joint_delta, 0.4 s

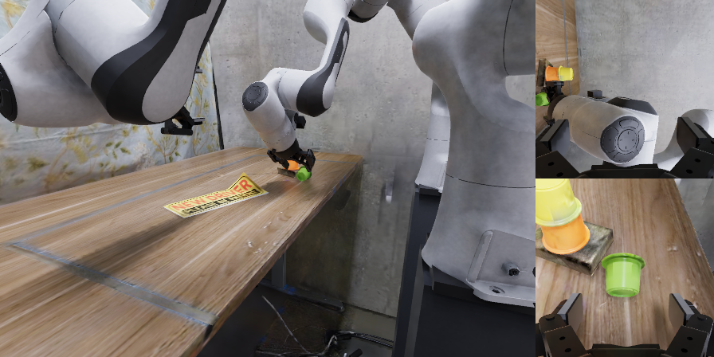R joints 2 36 36 -120 -52 97 122, 412 -104 58, -6 -76 -65, -100 8 0, 68. L joints 63 31 -36 -117 -55 85 4, 499 261 267, 1 -100 -1, 1 -1 100, 85. Camera 119 753 254, 41 -88 -25, -91 -42 0

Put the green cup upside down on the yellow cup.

R500501499499497500503501 L500499500495498501502501
